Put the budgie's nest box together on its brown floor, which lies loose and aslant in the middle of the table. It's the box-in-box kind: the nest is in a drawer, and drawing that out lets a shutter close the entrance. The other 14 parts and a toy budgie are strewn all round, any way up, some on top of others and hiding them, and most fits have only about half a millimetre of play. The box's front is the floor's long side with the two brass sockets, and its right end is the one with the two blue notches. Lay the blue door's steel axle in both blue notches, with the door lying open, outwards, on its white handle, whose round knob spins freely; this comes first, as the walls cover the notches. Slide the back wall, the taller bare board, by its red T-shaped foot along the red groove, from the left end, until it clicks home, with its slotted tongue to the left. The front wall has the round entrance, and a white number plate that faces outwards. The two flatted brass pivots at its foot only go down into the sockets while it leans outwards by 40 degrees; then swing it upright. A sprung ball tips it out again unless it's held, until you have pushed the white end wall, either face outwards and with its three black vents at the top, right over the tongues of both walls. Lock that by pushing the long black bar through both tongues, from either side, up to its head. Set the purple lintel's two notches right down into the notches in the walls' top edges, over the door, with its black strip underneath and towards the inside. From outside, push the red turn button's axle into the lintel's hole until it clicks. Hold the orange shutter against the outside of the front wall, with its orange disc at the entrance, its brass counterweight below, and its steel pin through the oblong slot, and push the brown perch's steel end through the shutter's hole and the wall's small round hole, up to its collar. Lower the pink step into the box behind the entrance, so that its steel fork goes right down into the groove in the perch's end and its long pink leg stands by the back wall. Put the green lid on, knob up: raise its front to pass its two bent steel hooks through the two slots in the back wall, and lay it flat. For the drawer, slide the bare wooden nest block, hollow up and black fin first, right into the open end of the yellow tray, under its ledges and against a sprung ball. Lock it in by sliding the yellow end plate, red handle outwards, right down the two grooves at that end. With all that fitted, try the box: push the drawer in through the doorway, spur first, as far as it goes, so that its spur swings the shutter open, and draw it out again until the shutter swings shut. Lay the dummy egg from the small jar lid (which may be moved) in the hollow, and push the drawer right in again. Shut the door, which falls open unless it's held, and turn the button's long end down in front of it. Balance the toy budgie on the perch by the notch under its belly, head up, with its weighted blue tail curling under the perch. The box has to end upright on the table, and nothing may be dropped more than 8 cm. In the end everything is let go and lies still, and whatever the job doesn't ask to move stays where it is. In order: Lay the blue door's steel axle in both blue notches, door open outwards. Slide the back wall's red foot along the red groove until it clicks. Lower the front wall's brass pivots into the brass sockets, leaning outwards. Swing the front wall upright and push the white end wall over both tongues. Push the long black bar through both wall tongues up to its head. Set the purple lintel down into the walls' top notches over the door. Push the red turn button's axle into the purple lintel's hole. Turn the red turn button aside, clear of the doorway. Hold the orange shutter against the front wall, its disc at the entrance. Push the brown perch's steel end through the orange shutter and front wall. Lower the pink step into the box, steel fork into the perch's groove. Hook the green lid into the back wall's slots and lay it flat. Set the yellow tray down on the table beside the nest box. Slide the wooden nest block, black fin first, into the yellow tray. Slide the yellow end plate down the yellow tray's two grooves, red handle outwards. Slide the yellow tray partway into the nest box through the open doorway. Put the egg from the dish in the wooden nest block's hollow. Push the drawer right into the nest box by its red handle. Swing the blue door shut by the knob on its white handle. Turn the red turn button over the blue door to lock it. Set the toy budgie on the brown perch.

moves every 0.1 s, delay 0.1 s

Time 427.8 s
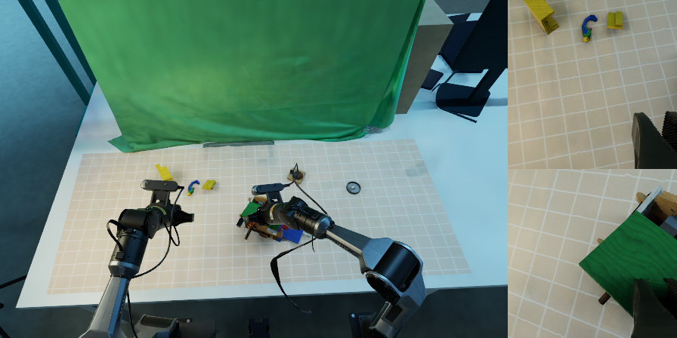C556 R502727356463585537591526531014 L444697345505584555600500491016

hold
hold
hold
R499499501
R499498501
R499498501
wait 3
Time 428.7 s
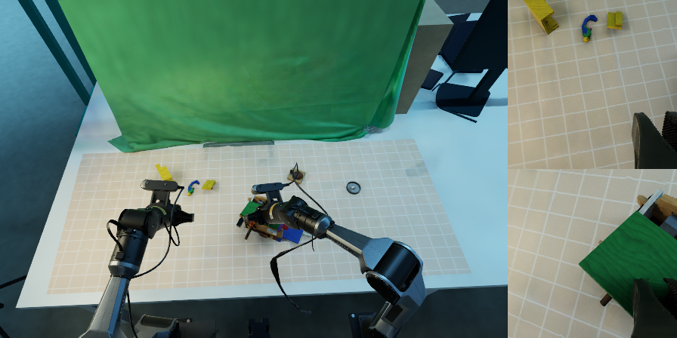C556 R502726357463585538591527531014 L444697345505584555600500491016

hold
R501501500499499499490
R502502501
R503501500
R503501499
R502501500
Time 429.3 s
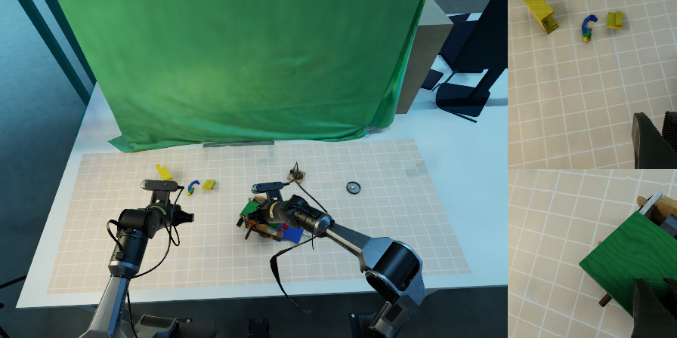C556 R502726357462585537591527531014 L444697345505584555600500491016

R502501500
R501501499
R499501499
R498501499
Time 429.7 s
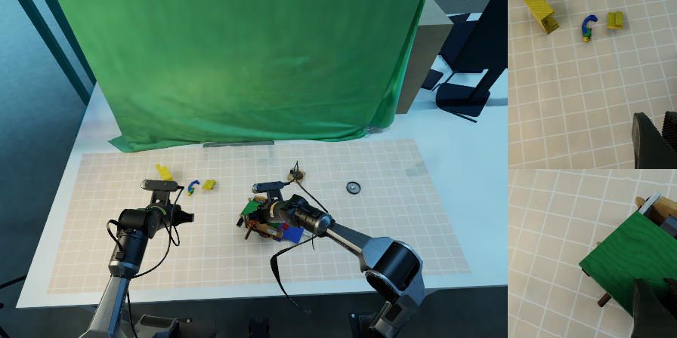C556 R503726358463585537591526531014 L444697345505584555600500491016

R497501499
R497500500
R497500500
R499500500
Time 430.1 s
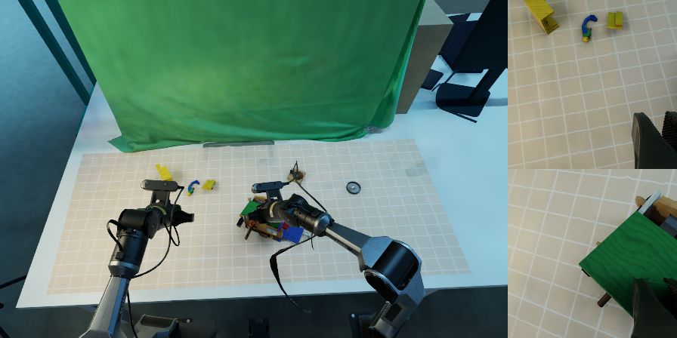C556 R502727358463585537591526531014 L444697345505584555600500491016

R500499500
R500500500
R501500500
R502500499
R502500499
R502500501
R502500503
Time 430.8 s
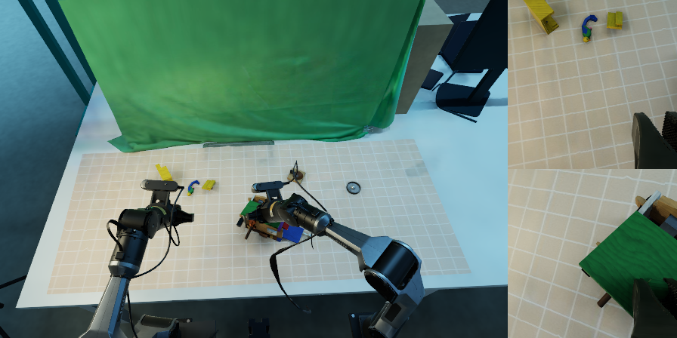C556 R503727358463585536591526531014 L444697345505584555600500491016

R502500502
R501500502
hold
hold
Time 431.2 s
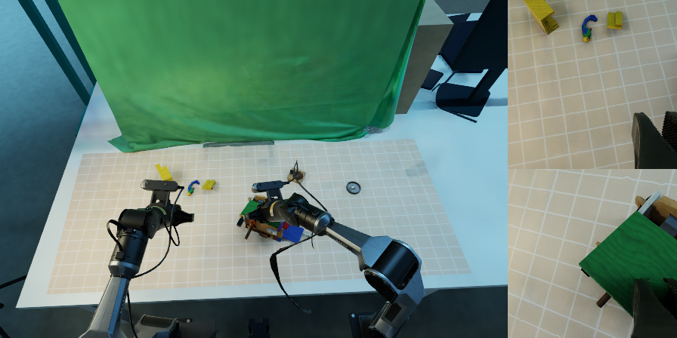C556 R503727358463585536591526532014 L444697345505584555600500491016

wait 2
R501499501500502501490
R501499500
R502499500
R503499500
R503499500
R502500499
R500500499
